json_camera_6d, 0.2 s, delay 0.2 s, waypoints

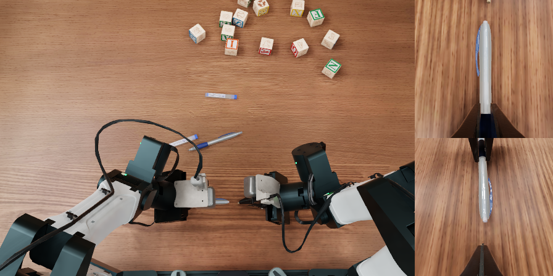R 83 141 887, -83 19 53, 2 -93 36, 1. L -32 138 882, 56 25 79, 3 95 -32, 10. Camera 898, 0 -32 -95
{"right": {"position": [0.083, 0.141, 0.887], "rotation": [-0.557, -0.313, -0.769, 0.020, -0.931, 0.364], "gripper": 0.001}, "left": {"position": [-0.032, 0.138, 0.882], "rotation": [0.827, -0.201, -0.524, 0.027, 0.947, -0.321], "gripper": 0.010}}

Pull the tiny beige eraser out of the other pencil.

{"right": {"position": [0.091, 0.139, 0.886], "rotation": [-0.548, -0.300, -0.781, 0.029, -0.940, 0.341], "gripper": 0.000}, "left": {"position": [-0.031, 0.139, 0.882], "rotation": [0.828, -0.199, -0.524, 0.025, 0.947, -0.321], "gripper": 0.008}}
